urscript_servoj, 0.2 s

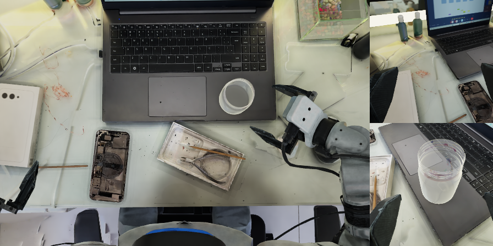R joints -5 -56 -16 -27 37 42 59, 258 -154 98, 43 75 -50, 87 -50 -1, 82. L joints 15 46 93 -44 -38 81 -79, 166 283 188, 89 -37 -28, -37 -93 4, 82. Camera 161 6 862, 9 -1 -100, 0 -100 1
servoj([-0.0793, -0.9736, -0.2876, -0.4700, 0.6500, 0.7317, 1.0288]) # right
rq_move(0) # right
servoj([0.2539, 0.8009, 1.6215, -0.7633, -0.6562, 1.4199, -1.3741]) # left
rq_move(0) # left

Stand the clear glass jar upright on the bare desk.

servoj([-0.1967, -0.9065, -0.1260, -0.4706, 0.6121, 0.7760, 0.9178]) # right
